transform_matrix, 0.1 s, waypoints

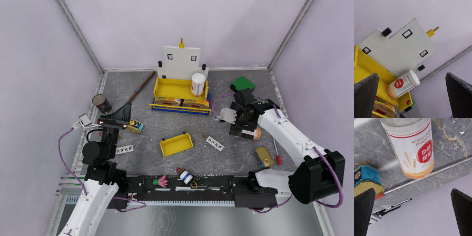R 242 -294 136, 26 -12 -96, 92 -28 28, 83. L 244 239 316, 94 -10 32, -32 -50 80, 72. Camera -108 16 857, 49 3 -87, 1 -100 -3
right matrix: 0.302 0.918 0.256 0.242 0.952 -0.279 -0.122 -0.294 -0.041 0.281 -0.959 0.136; gripper: 0.083
left matrix: -0.079 -0.323 0.943 0.244 0.858 -0.504 -0.101 0.239 0.508 0.801 0.317 0.316; gripper: 0.072

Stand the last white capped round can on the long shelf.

right matrix: 0.195 0.951 0.241 0.251 0.948 -0.120 -0.295 -0.300 -0.251 0.286 -0.925 0.120; gripper: 0.084
left matrix: -0.015 -0.243 0.970 0.251 0.846 -0.520 -0.117 0.236 0.532 0.819 0.214 0.287
